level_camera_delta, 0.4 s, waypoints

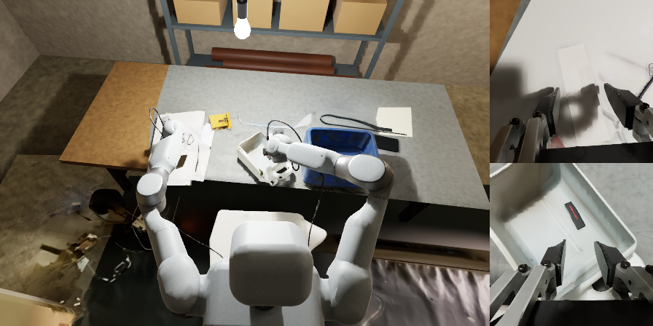R 116 1107 777, 0 88 47, 100 0 0, 35. L -387 1193 918, -24 87 44, 88 0 47, 50. Camera 1240, -1 84 55, 100 1 0

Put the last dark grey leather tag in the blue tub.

R501566539500500500501 L499461490500524499501
